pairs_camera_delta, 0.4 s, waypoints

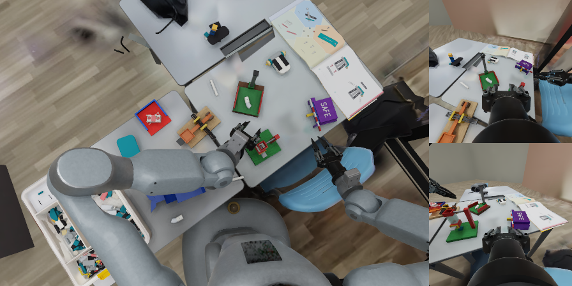R 382 -13 1108, -26 -72 65, 95 -30 4, 26. L 139 -58 1030, 45 -45 77, 80 58 -14, 42. Camera 1165, 0 -15 -99

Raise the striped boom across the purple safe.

R: position x=+38 y=-10 z=+12 rotation rx=+2.3 ry=-0.5 rz=+2.8 grip=-1 | L: position x=-4 y=-36 z=+8 rotation rx=-4.5 ry=-4.5 rz=-8.0 grip=+4
